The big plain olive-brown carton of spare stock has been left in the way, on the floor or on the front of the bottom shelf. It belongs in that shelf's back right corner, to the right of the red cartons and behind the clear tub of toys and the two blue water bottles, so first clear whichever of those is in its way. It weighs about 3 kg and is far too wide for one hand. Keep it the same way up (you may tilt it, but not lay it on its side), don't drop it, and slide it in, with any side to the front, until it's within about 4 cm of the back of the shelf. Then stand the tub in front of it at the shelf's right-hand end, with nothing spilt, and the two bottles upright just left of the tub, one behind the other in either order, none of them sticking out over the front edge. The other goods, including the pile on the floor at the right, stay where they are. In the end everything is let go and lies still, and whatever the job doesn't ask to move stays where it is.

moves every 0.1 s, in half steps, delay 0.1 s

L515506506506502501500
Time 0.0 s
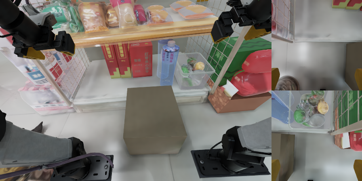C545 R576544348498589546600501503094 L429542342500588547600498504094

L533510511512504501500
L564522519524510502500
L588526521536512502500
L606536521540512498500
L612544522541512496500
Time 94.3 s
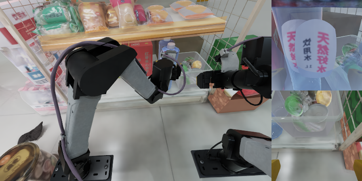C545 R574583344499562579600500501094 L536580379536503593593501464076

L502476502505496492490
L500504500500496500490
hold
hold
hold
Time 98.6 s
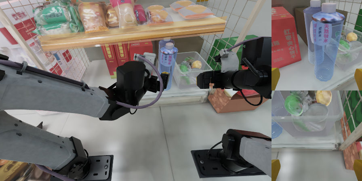C545 R574583344499562578600500501094 L513569350546516587589499453094

hold
hold
hold
hold
hold
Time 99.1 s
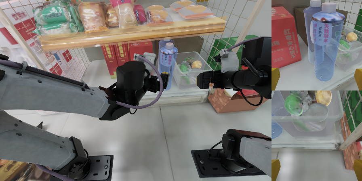C545 R574583344499562578600500501094 L513569350546516587589499453094

hold
hold
hold
hold
hold
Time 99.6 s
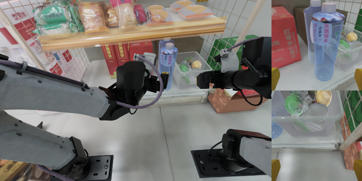C545 R574583344499562578600500501094 L513569350546516587589499453094

done
